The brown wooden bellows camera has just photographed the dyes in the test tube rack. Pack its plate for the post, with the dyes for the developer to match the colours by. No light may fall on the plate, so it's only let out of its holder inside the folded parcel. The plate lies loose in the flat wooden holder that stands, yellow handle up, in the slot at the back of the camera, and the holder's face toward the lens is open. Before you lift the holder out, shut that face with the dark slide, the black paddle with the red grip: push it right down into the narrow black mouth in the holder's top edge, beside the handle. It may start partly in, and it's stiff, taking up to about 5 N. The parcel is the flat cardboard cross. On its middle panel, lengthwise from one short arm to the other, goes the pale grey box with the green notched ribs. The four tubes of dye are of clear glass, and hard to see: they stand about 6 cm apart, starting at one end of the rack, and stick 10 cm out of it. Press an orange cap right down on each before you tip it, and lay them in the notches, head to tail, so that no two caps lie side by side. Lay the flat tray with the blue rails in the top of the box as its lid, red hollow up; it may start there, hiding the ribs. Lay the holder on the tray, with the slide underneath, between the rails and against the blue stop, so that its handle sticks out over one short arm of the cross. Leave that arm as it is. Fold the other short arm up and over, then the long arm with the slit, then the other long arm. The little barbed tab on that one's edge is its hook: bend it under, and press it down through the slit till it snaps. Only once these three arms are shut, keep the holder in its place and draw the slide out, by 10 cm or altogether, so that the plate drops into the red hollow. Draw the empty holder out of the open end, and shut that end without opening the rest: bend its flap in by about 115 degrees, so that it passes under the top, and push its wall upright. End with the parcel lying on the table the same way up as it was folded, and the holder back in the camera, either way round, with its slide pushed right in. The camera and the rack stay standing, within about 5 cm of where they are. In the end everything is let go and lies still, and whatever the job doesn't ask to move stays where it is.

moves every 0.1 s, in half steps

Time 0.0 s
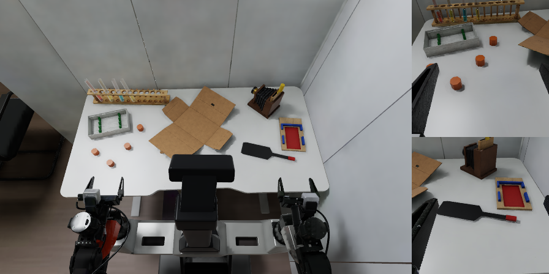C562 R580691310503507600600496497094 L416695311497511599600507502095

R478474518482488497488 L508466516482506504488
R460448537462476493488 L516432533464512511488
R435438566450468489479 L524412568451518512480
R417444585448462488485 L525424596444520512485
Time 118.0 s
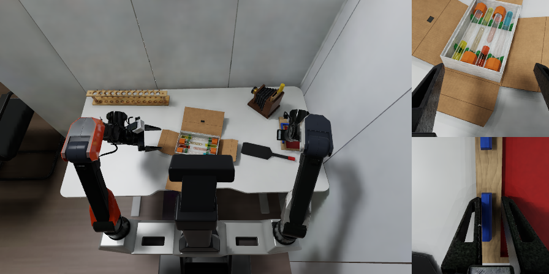C562 R596744380503590543600500494018 L456713360593534514515500401084

R499496498500500500505
R497494499
R496490505
R497488507
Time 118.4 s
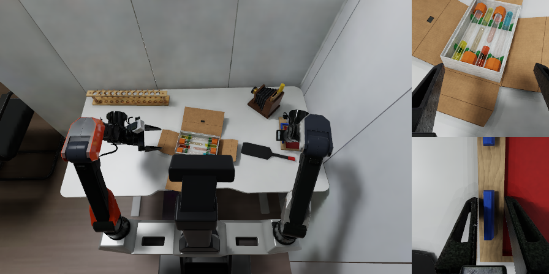C562 R595745379502591542600501494023 L456713360593534514515500401084

R498490504
R502492503
R502490503
R503490505
R503490505
R502492503
R500494504
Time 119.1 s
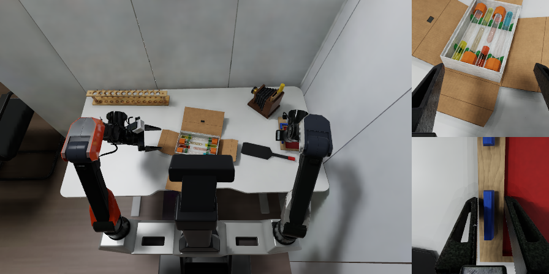C562 R595745379502591542600501494023 L456713360593534514515500401084

R502494503
hold
hold
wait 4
R499496503
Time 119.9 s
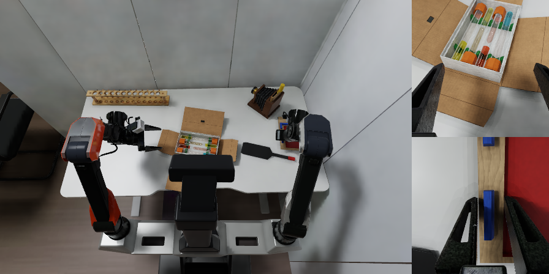C562 R595744379502591542600501494023 L456713360593534514515500401084

R498492504
R499494503
hold
hold
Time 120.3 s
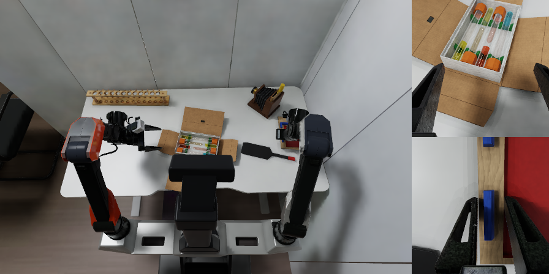C562 R595743380502590543600501494023 L456713360593534514515500401084

hold
R500500500500500500506
R500500500500500500506
hold
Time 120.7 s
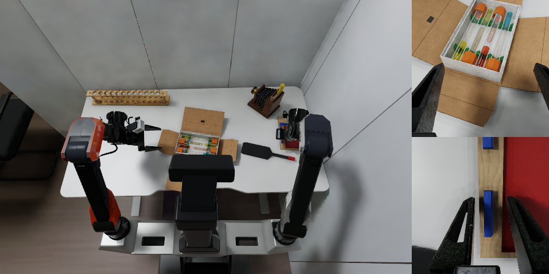C562 R595743380502590543600500494028 L456713360593534514515500401084

hold
hold
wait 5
R496506500500500500489
R495510503500500500489
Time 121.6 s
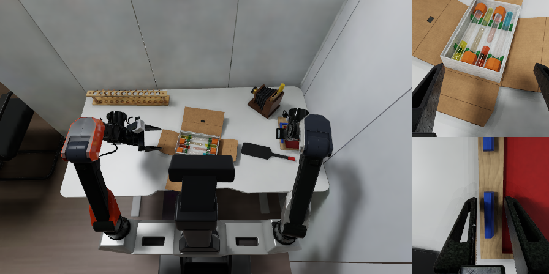C562 R594743380502590543600500494021 L456713360593534514515500401084

R497508502498500501493
R499506498
R500502500500500500483
R500500500500500500483
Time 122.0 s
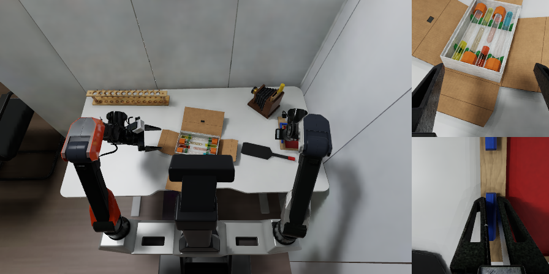C562 R594744380502590543600500494009 L456713360593534514515500401084

R500502500500500500492
R500502500500500500492
R499502498500500500492
R500500500
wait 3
R494462494
R490426488500496500492
R463412457500482500492
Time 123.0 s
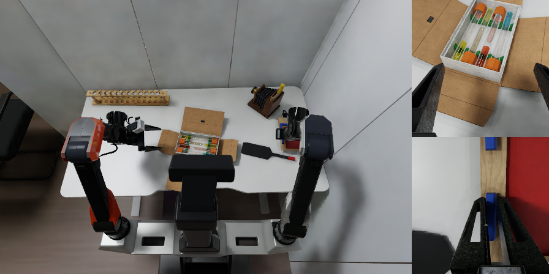C562 R593737377501591541600500496009 L456713360593534514515500401084

R441418433503470498492
R422444405500462500492
R416460397497460499492
R408466406497454499492
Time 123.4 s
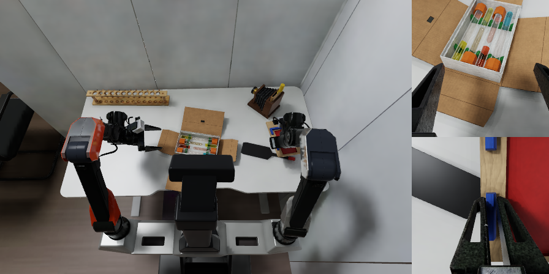C562 R580727363493591540598499518009 L456713360593534514515500401084

R396468417498446501492
R386472435498438501492
R379476446498432501492
R372482465501432502492
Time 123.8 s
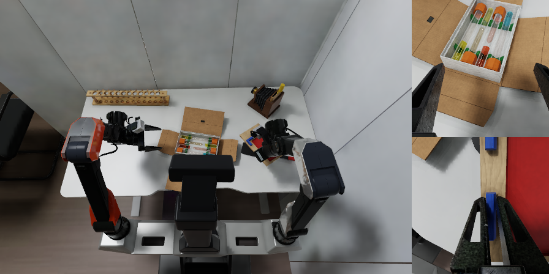C562 R555722348476592530578500562009 L456713360593534514515500401084

R369484479502432503492
R365492495502436503492
R365500507501442502492
R367508522501448502492
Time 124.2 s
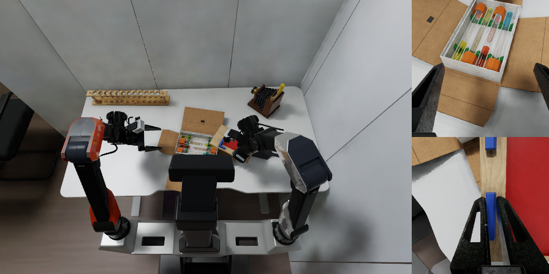C562 R529721347464591519545500589009 L456713360593534514515500401084

R370512534499454503492
R376516543499462503492
R379516545502466503492
R411518528502476503492
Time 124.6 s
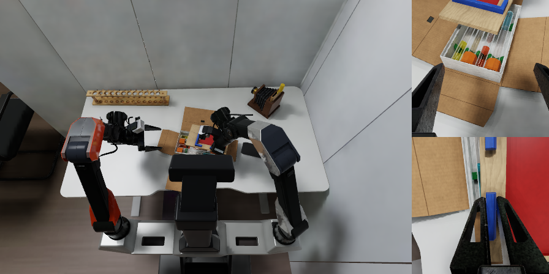C562 R506725355459591509521500598009 L456713360593534514515500401084

R442520508501486502492
R471520495500494500492
R480520491
R490510492
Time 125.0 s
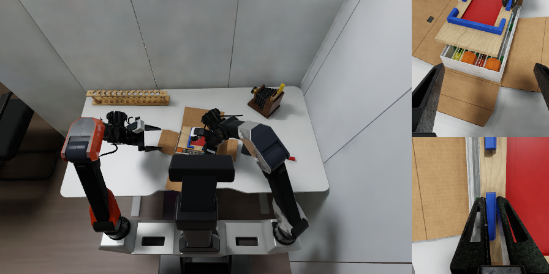C562 R499729354458590507517500599009 L456713360593534514515500401084

R497502495
hold
hold
hold
R492506495
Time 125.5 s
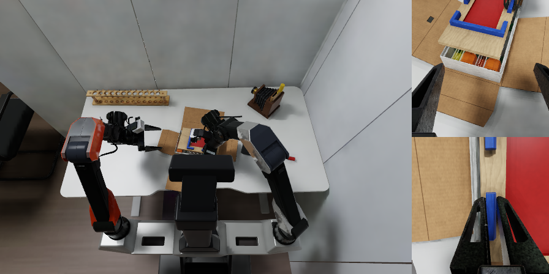C562 R499729354458590507517500599009 L456713360593534514515500401084

R486512492
R482514490
R490512492
R498512497
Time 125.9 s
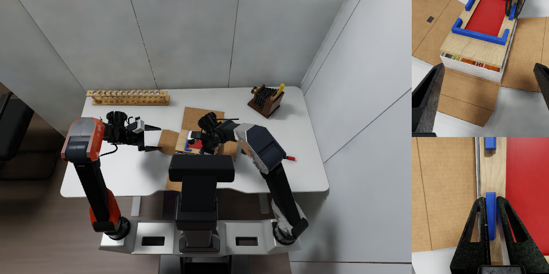C562 R497732353458590507516500599009 L456713360593534514515500401084

R500512500
R500512500
R502514499
R500514500
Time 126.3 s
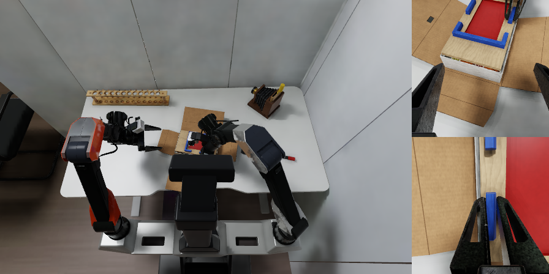C562 R497734353458590507516500599009 L456713360593534514515500401084

R500512500
R500508500
hold
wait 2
R501500502500500500514
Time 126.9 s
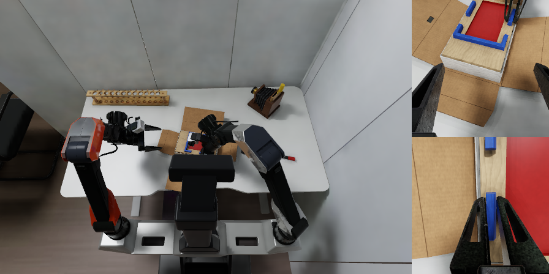C562 R496735352458590507516500599010 L456713360593534514515500401084

R500500500500500500512
R506460499500502500509
R513422499
R538420504492528498500
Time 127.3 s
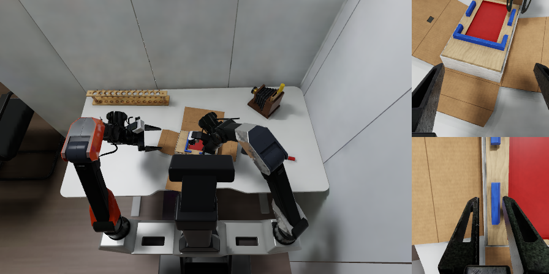C562 R498727351459591506520503598020 L456713360593534514515500401084

R565444509486554497500
R588482504480564491500
R590504500478564491500
R587510500478564491500
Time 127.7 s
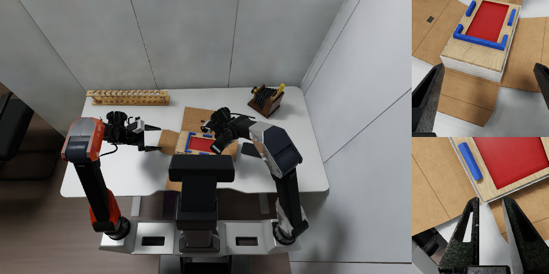C562 R513723353466593511561513578020 L456713360593534514515500401084

R587508500479564492500
R587506500480566494506
R587506500480566494506
R587508500480566491505
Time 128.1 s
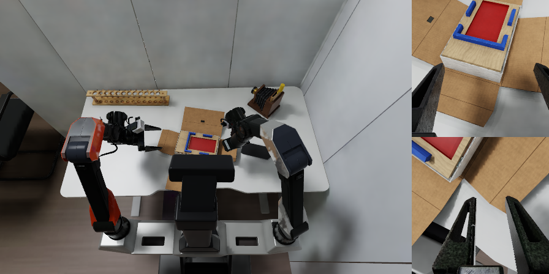C562 R527725353474596511588519544025 L456713360593534514515500401084

R587508500480566491500
R584508499482568495500
R587508500484568493500
R586508498484566493500
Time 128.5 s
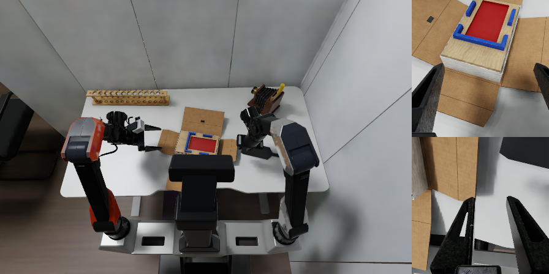C562 R545727354484598509598517489027 L456713360593534514515500401084

R586508498484568493500
R586508498484568493500
R586508498484568493500
R586508498484568493506
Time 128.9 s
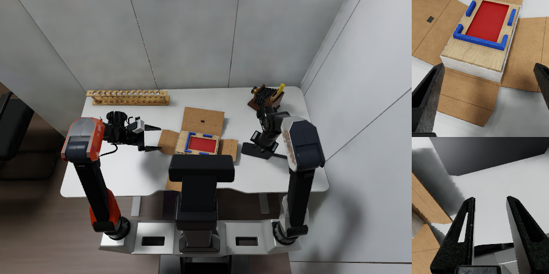C562 R561728353490599504581510442028 L456713360593534514515500401084

R584508499484568493506
R584508502486568492500
R585508501487568491500
R584508499487568491500
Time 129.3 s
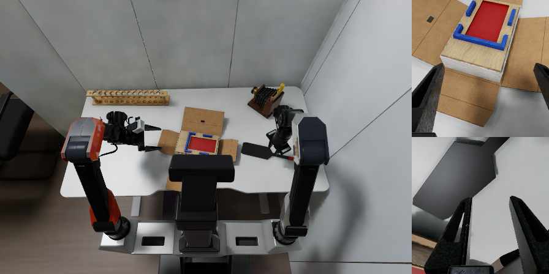C562 R578730353496600498544500410032 L456713360593534514515500401084

R584506499487568491500
R585508501489568493500
R585508501489568493500
R583508500487566491506
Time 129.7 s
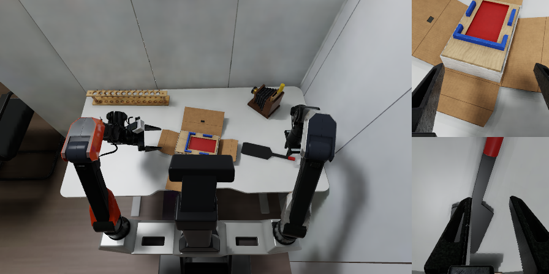C562 R594732353498600491496491401034 L456713360593534514515500401084

R575506500487562491505
R545504500492534495500
R519500500497510499500
hold
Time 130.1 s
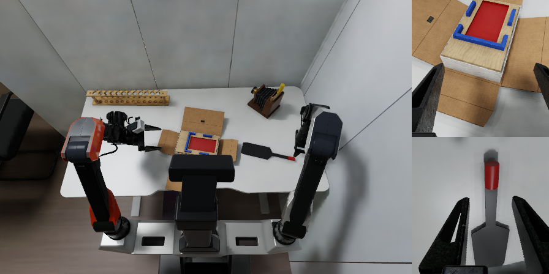C562 R601733353499599487474487404037 L456713360593534514515500401084

hold
hold
hold
hold
